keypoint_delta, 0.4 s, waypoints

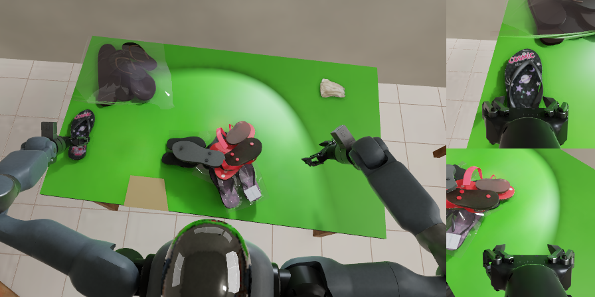R 344 1098 388, -28 90 32, 77 2 63, 92. L -603 1243 500, 2 87 50, 100 0 -3, 85. Camera 1257, 1 94 34, 100 -1 0

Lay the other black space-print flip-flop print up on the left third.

R377493509487491458460505497 L519412491519502483509500511
